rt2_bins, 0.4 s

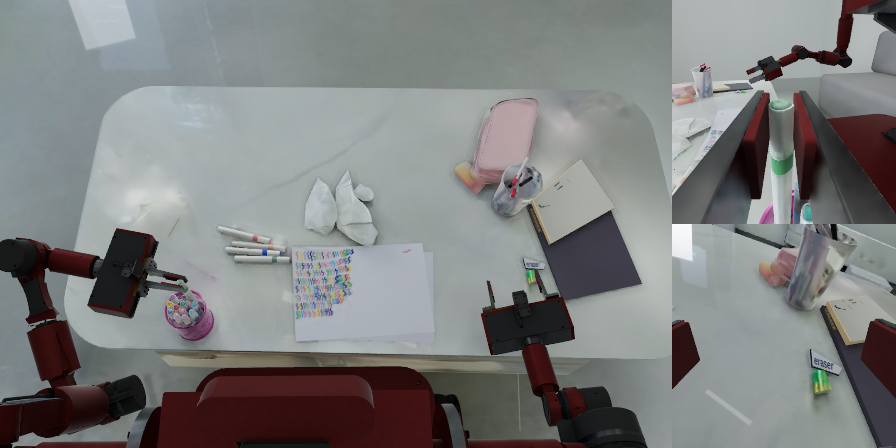R 394 -417 102, 93 2 -36, 12 -95 28, 92. L 364 253 197, -20 -98 0, -98 20 -1, 12. Camera -40 -41 1319, 43 -1 -90, -1 -100 0

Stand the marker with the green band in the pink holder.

0 128 128 128 128 128 128 1 128 127 110 128 128 128 255
